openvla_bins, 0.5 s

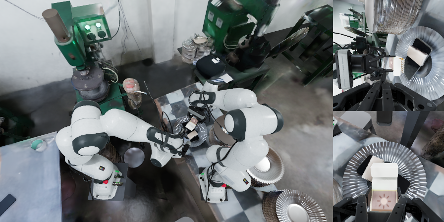R 197 87 1285, -25 75 62, -82 -50 27, 55. L 131 124 1168, 54 -42 73, -27 74 62, 0. Camera 1245, 1 -49 -87

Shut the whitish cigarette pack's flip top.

119 139 122 128 129 130 42 129 127 129 128 128 128 0
